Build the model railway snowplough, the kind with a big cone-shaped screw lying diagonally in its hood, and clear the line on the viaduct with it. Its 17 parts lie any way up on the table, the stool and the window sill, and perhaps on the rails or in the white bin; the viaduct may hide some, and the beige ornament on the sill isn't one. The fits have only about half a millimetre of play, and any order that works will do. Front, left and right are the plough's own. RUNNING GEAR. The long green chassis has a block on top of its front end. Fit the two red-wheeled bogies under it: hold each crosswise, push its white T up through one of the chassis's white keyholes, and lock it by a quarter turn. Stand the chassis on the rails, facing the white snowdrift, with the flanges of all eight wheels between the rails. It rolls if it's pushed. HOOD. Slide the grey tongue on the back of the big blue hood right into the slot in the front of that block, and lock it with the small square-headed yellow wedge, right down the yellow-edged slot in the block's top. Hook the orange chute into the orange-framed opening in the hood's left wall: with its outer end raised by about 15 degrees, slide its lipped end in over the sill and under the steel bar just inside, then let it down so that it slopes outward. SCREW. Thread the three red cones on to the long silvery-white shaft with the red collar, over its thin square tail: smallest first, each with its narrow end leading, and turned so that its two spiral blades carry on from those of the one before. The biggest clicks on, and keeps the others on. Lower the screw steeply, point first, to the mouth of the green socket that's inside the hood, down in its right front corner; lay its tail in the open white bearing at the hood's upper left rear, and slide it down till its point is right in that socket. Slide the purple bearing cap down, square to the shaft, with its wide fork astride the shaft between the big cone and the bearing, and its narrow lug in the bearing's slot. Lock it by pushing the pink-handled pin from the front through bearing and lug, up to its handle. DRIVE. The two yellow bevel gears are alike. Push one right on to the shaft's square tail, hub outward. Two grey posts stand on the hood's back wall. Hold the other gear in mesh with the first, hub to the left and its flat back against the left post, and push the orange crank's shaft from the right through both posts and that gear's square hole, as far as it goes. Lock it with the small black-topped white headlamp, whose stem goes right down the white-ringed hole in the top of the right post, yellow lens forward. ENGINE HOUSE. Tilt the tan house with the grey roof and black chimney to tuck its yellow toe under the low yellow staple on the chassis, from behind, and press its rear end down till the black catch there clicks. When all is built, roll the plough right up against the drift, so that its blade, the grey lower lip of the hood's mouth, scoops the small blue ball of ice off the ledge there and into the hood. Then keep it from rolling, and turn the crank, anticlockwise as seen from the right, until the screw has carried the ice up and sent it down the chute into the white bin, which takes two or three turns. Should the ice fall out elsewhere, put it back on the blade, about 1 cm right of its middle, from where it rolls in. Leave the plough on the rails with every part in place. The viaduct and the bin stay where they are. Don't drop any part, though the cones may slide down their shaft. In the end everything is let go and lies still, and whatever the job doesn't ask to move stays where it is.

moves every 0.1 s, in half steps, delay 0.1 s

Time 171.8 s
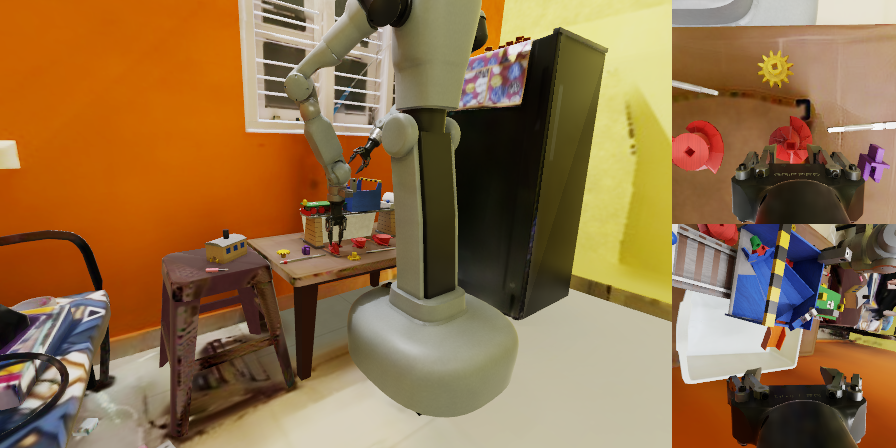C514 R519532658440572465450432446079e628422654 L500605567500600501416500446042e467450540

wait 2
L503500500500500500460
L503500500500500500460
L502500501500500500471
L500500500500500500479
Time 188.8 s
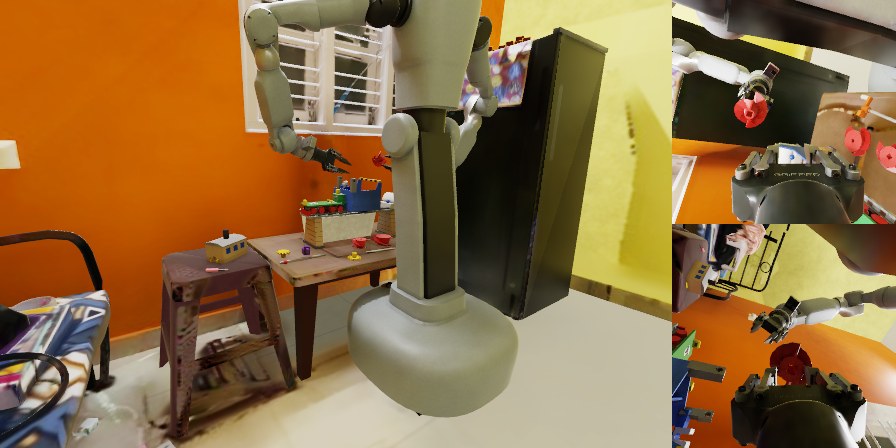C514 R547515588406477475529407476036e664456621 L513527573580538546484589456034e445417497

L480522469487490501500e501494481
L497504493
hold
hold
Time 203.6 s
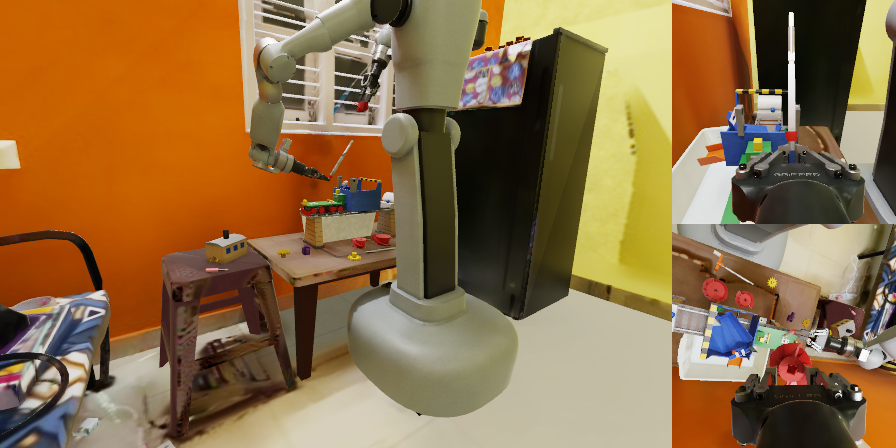C514 R525458611461590481440460431036e639398655 L493537586580536548552497415010e455442496

R494500505e484474501 L513480519506500492491
R495498504502500497490 L512480518506502492491
R497500505502500497490 L510482517505500493491e512520501
R495500504503500495490 L508482520505500493491e514520498
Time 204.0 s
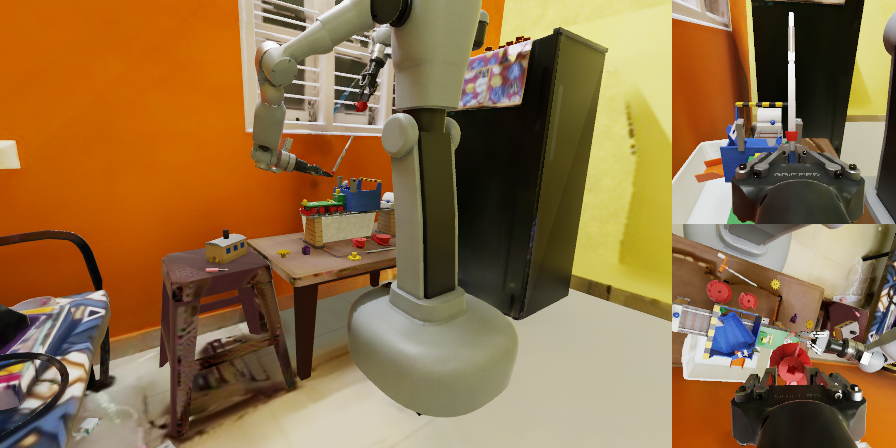C514 R524458612464591482439462430036e636394655 L496533589582530548551498414010e456444498

R495500504 L511480515506500492491
R495500504501498496490 L510482517505500493491
R498506503e491476499 L506486512503500495491
R496508502e494476498 L507486515503500495491
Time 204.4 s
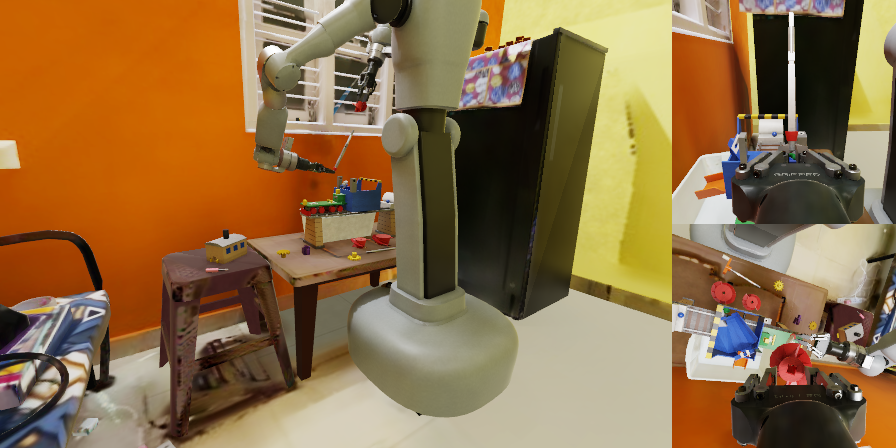C514 R523459612467593482439464430036e633393656 L498530592584525548550498414010e458447498

R499508502 L505486513503500495491
R497508500 L505486513503500495491
R497508500 L503488512503500495491e511516498
R498508499 L502490511e511516498
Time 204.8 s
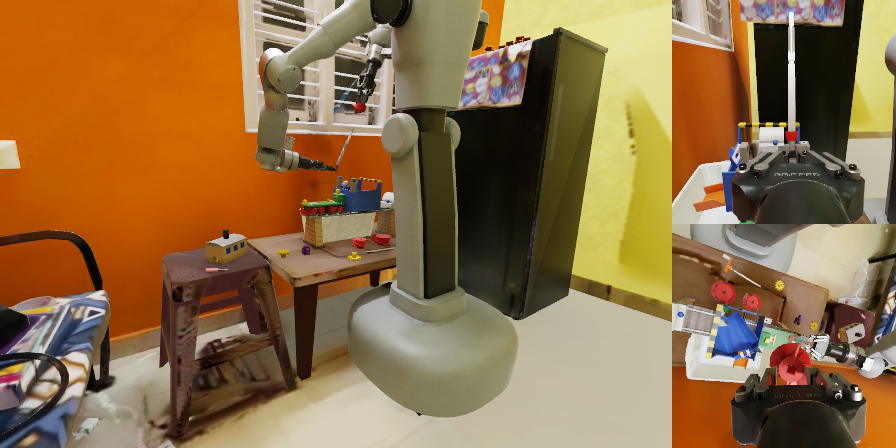C514 R523460612467593483439465429036e632390656 L500527595585521548550498413010e459449500

R498508499 L503494507502498497491
R498506499 L504494505
R498506499 L505494506502500497491
R498506499 L503492507
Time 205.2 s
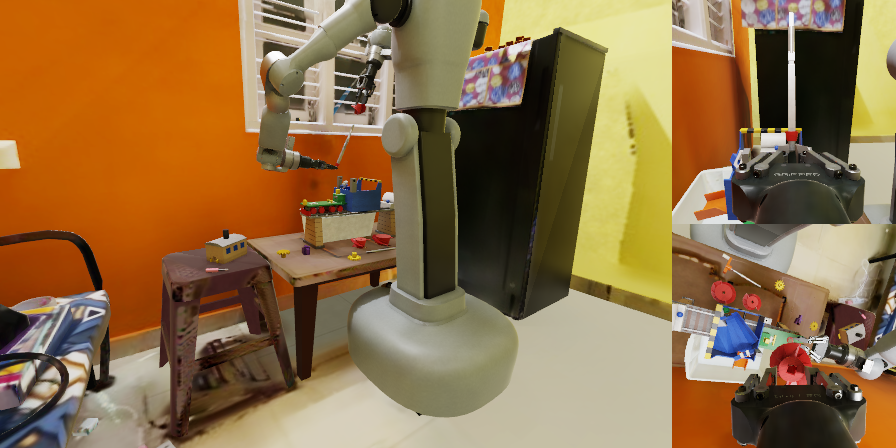C514 R522461612467593483439465429036e632391656 L501526597585518549550498414010e460451500

R498508499e497492500 L503492507502500497491
R500508500e498492499 L500492507
R498504503 L503492507
R499504502 L503492507502500497491
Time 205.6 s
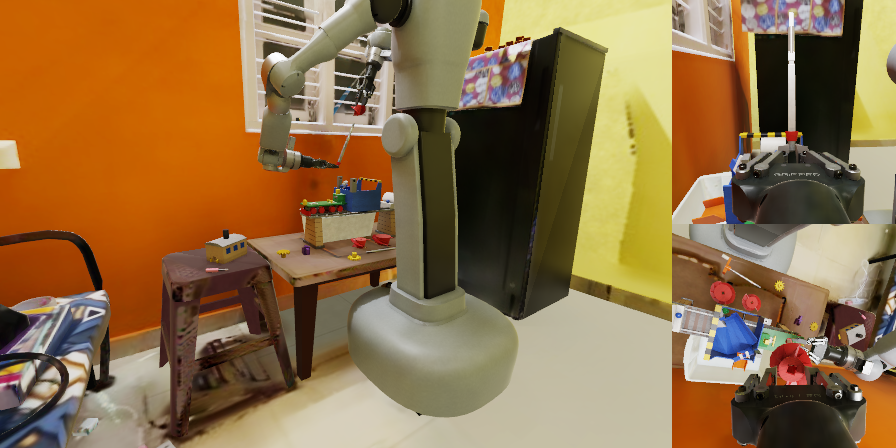C514 R522462611467593482439465429036e631390656 L502524598586516549550498413010e461451500

R497504500 L503492507e510512500
R500504500 L501494508
R498506499 L501492506502500497491
R498506499 L504492505
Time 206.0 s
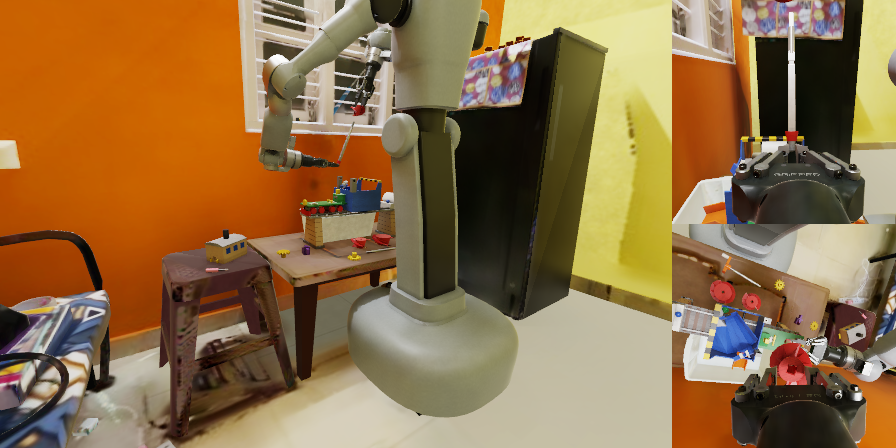C514 R522463612467593483439465429036e631390656 L503523599586514549550498413010e462453501

R500506500 L501496506
L496498502
hold
hold
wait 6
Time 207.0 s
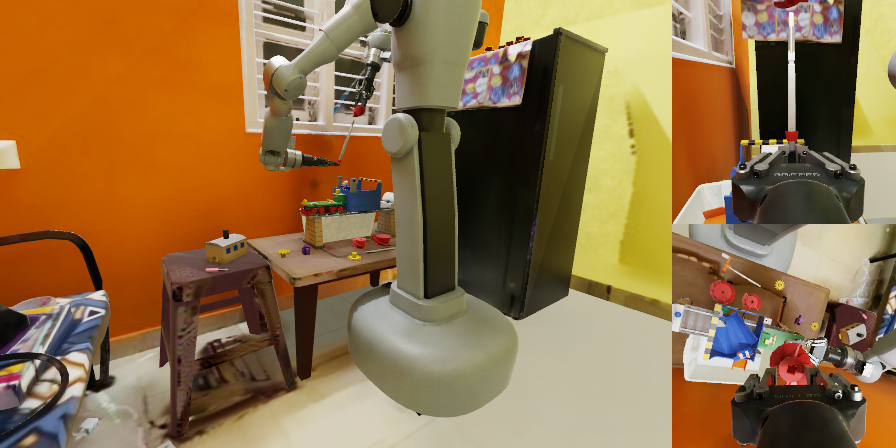C514 R522463611467593483438465429036e631391656 L503522600586513549549498413010e462453501

R498506499
R497514498500498503490
R496518495
R500516493
R497512493
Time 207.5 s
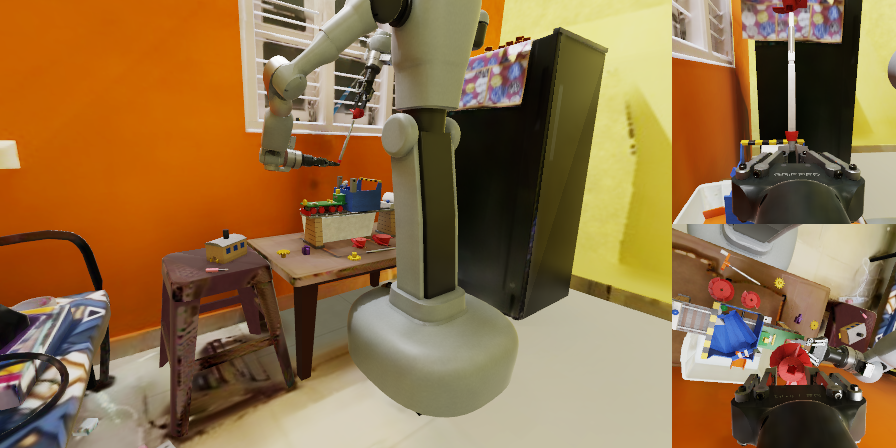C514 R521466611466592483439464429036e631392656 L503522600586513549549498413010e462453501

R496512492
R495512494
R496512495
R493514495
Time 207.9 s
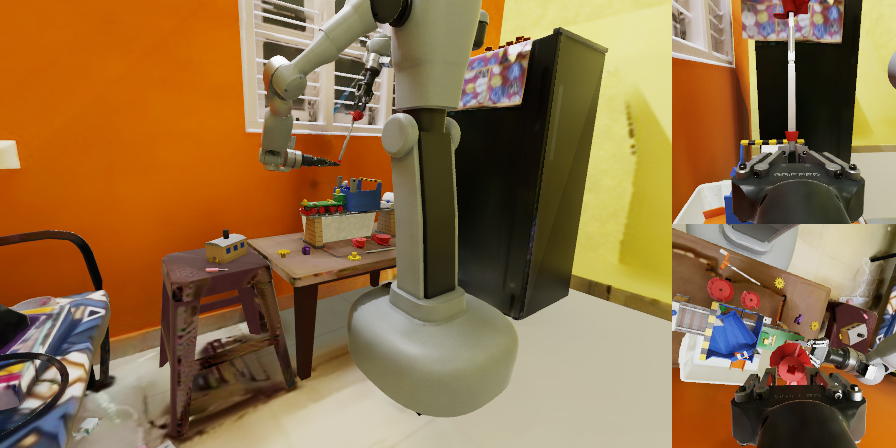C514 R520468611466592483439464429036e630394656 L503522600586513549549498413010e462453501

R495516494
R495516494
R495516494
R496510495
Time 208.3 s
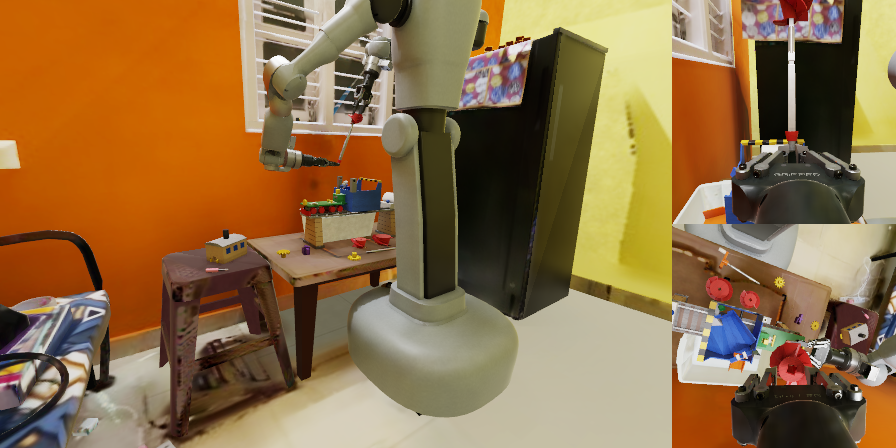C514 R519471610466592483439464429036e628395656 L503522600586513549549498413010e462453501

R496508495
R495508497
R496510495
R495508497
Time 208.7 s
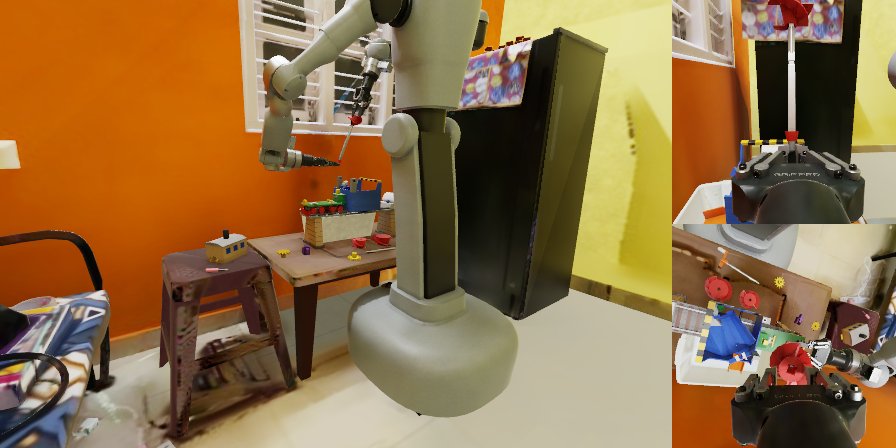C514 R518473610466592483439464429036e627396656 L503522600586513549549498413010e462453501

R495508497
R495508497
R498506496
R501504498
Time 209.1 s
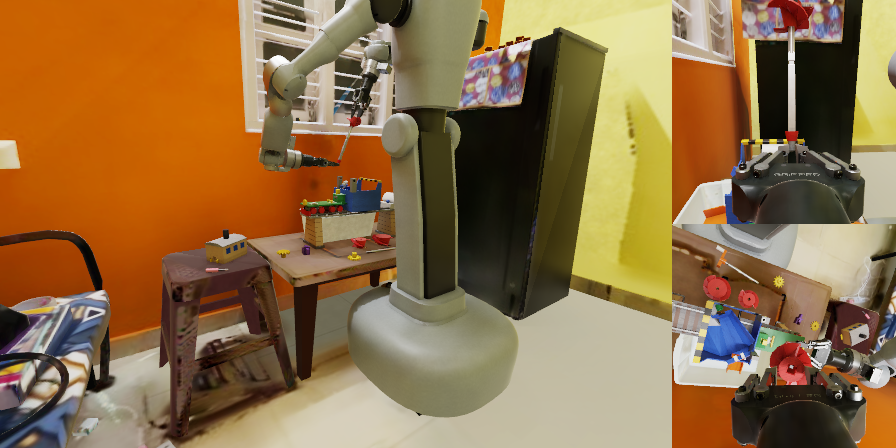C514 R518474609466592483440464429036e626397657 L503522600586513549550498413010e462453501

hold
hold
R497512498
R492522494
R490526493
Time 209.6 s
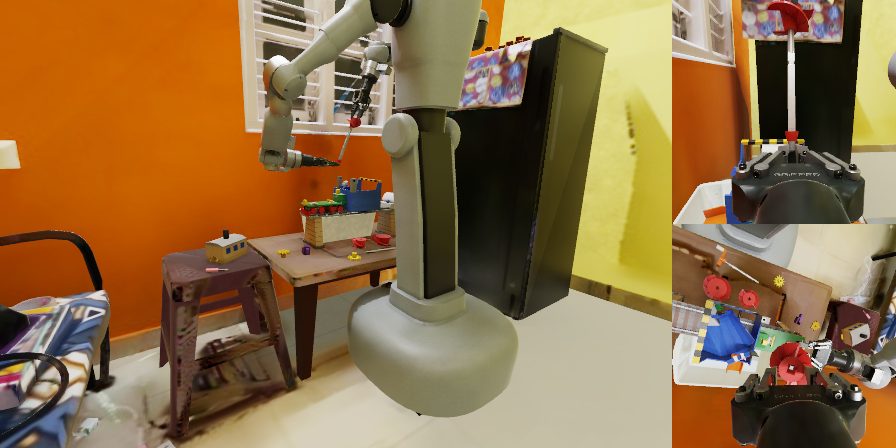C514 R517476609466592483440464429036e626398657 L503522600586513549549498413010e462453501

R490524493
R490520493
R492518494
R491516496
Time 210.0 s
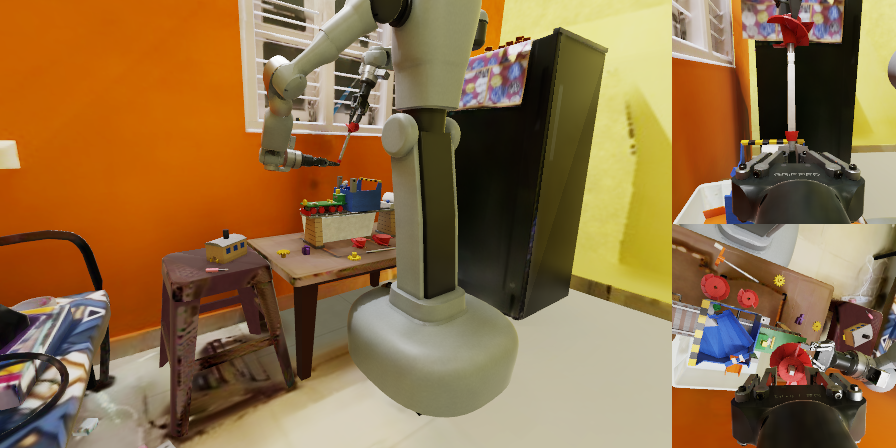C514 R516481608466592483439464429036e623400657 L503522600586513549549498413010e462453501

R493514495
R493510495
R495508497
R495508497
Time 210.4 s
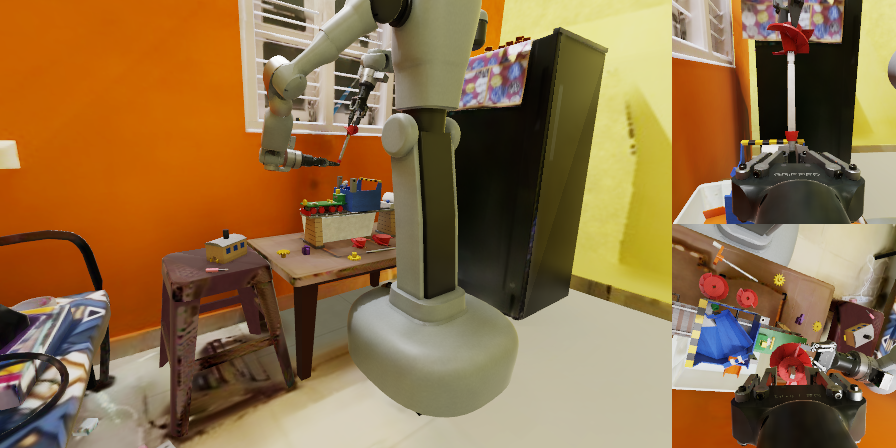C514 R515484608466592483439464429036e622402657 L503522600586513549549498413010e462453501

R495508497
R493512495
R492516494
R489520495
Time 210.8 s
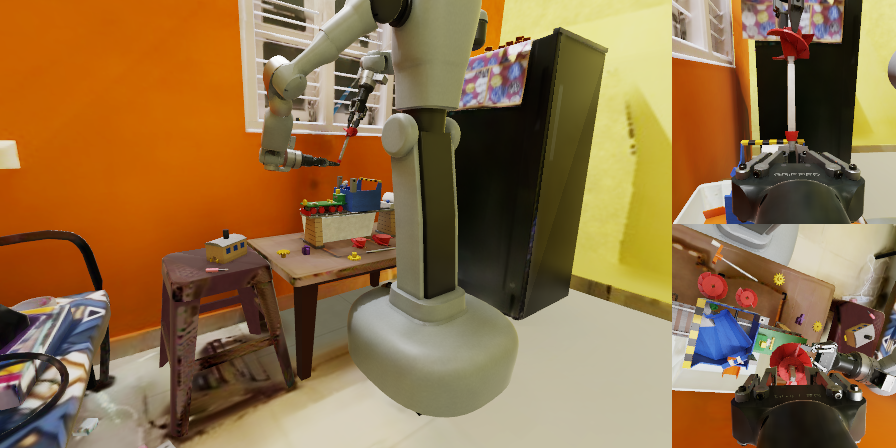C514 R514486607466592483440464429036e621403657 L503522600586513549549498413010e462453501

R489522495
R490522493
R492520494
R492516494
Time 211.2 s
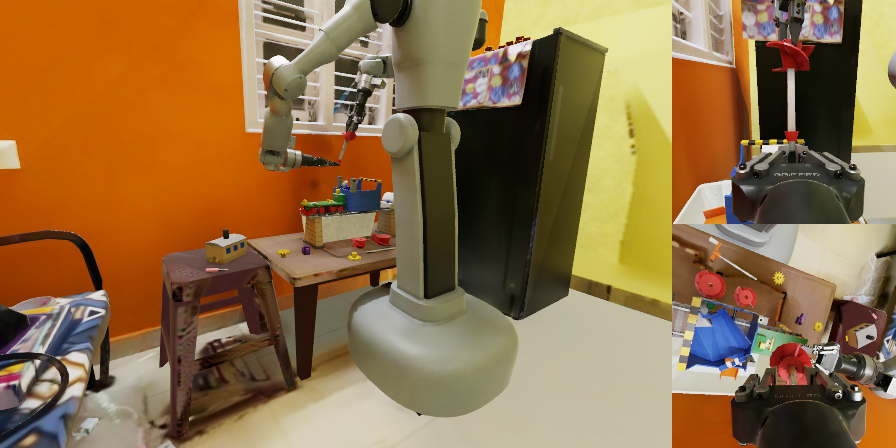C514 R512490606466592483440464429036e618405656 L503522600586513549549498413010e462453501

R493510495
R495510497
R493512495
R495510497
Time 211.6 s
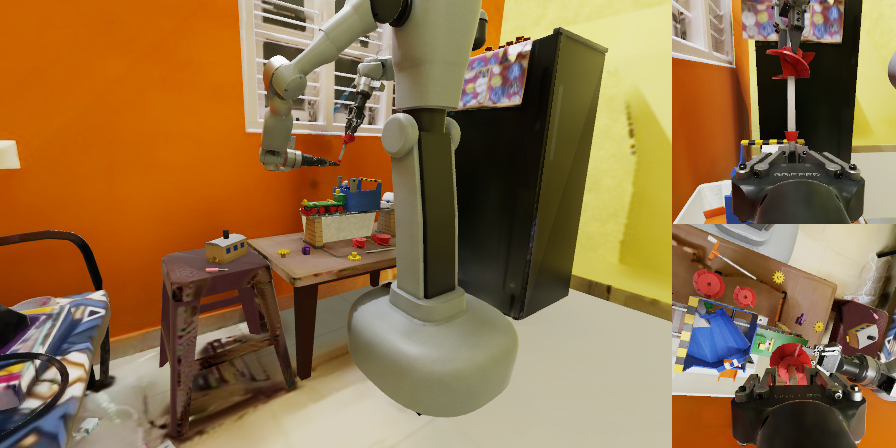C514 R511493606466592483439464429036e617407656 L503522600586513549549498413010e462453501

R495506497
R494506498
R495504497
hold
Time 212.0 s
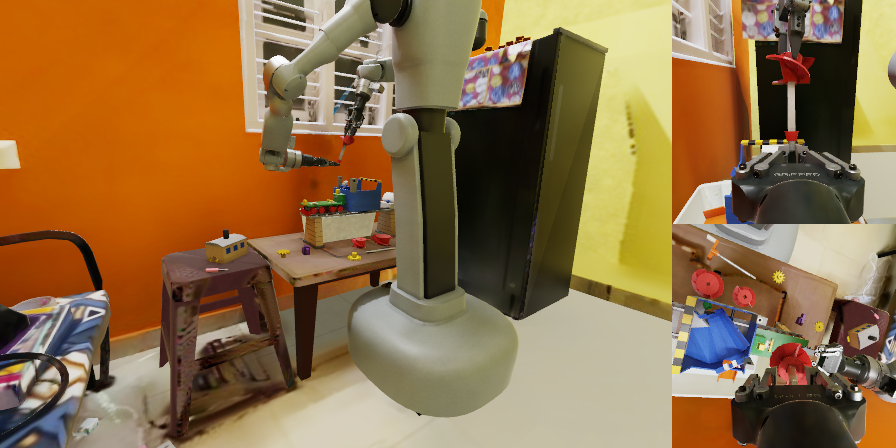C514 R510494605466592483439464429036e616408656 L503522600586513549549498413010e462453501

hold
hold
R498500499500500500514
R498500499500500500513
R498500499499500502511
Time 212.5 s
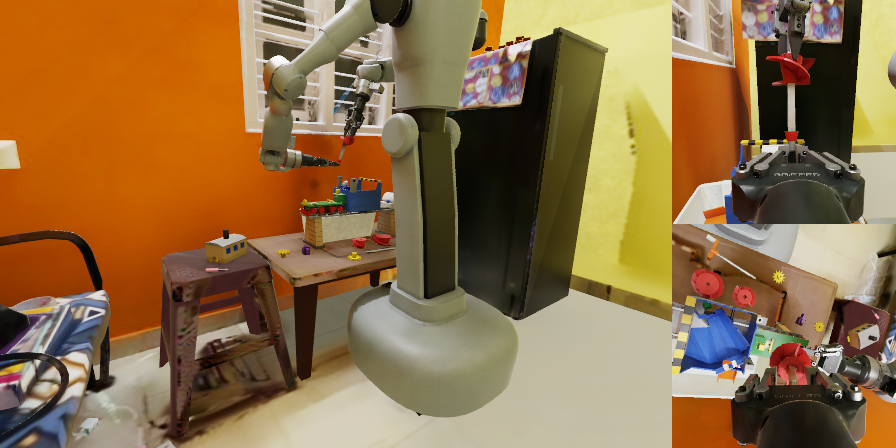C514 R510495605466593483439465429041e616408656 L503522600586513549549498413010e462453501

hold
hold
hold
hold
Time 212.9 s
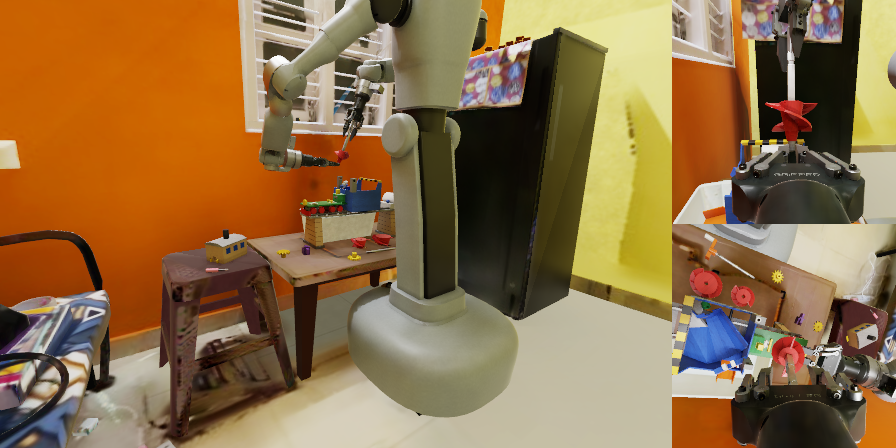C514 R510495605466592482440464429048e616408656 L503522600586513549549498413010e462453501

hold
hold
R505486503
R508472506
R513454512
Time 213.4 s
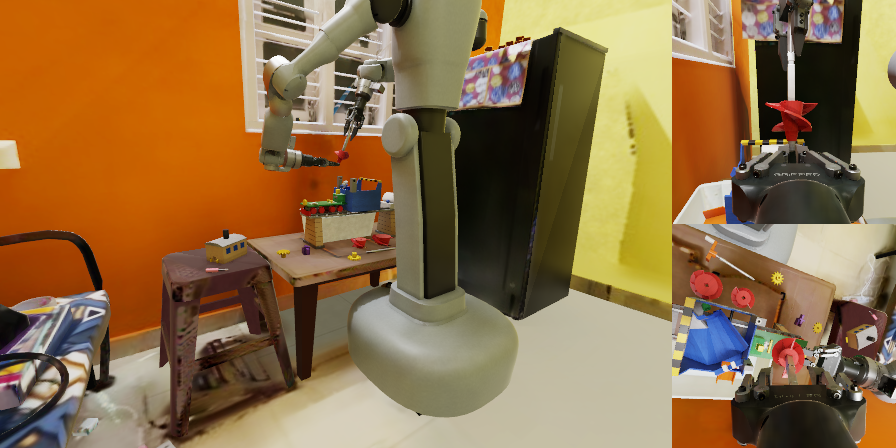C514 R511493605466592482440464429048e617407656 L503522600586513549549498413010e462453501

R518442513
R518436516
R518436516
R518436516
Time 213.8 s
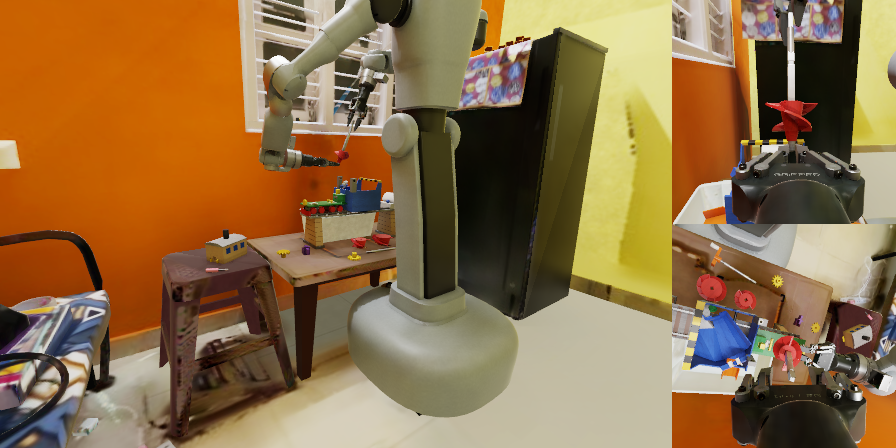C514 R515483607466592481439464429048e622402657 L503522600586513549549498413010e462453501

R518436516
R509460511
R500486507
hold
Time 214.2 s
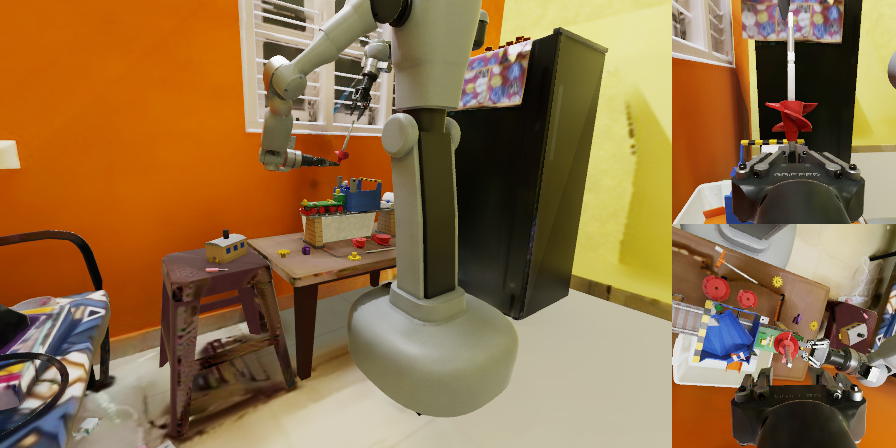C514 R518473609465592482440463429048e627397656 L503522600586513549549498413010e462453501

hold
R510526493504496505522
R519554484506494509522
R533572472503494510515
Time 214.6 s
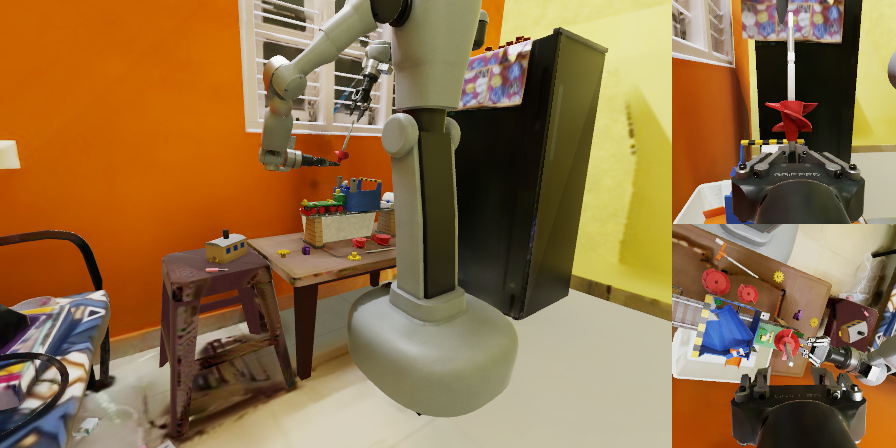C514 R518476609462591484442463427060e629398656 L503522600586513549549498413010e462453501

R523548477501496506500
R523546477501496506500
R518556481505494511500
R533572472503494510500
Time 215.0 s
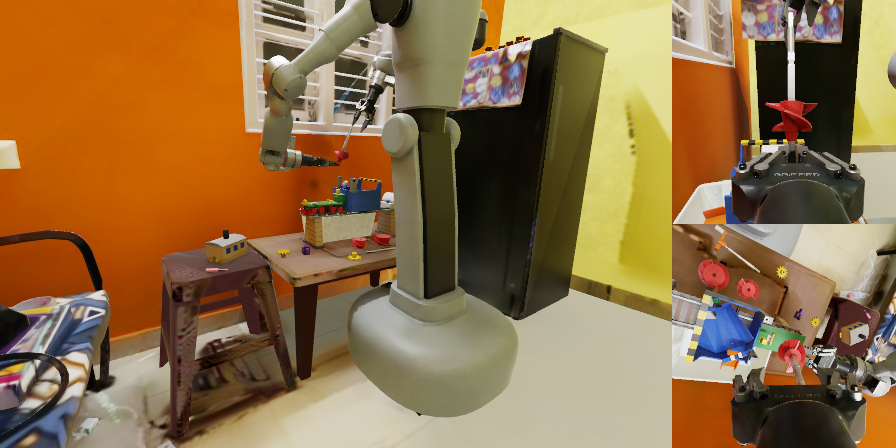C514 R521486606456589486448462424069e634406656 L503522600586513549549498413010e462453501

R522548479501496506500
R523548477499496504500
R520556482503494512500
R533572474503494510500
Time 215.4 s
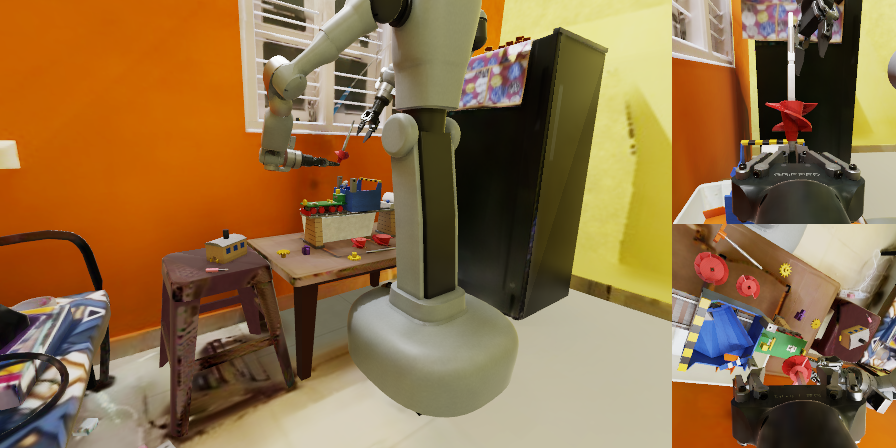C514 R525497603450586487454461420069e640413654 L503522600586513549549498413010e462453501

R525548479
R521546481501496506500
R517556483503494512500e533538482
R534576473501496508500e535544478
